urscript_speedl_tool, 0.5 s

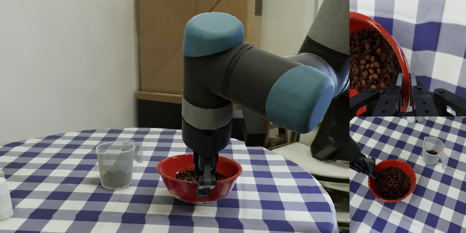R 48 275 641, 0 90 43, 2 43 -90, 6. Camera 351, 0 23 97, 100 0 0

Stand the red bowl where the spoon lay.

speedl(in_tool([0.094, 0.087, -0.013, 0.00, 0.00, 0.00]), a=5)
rq_move(254)
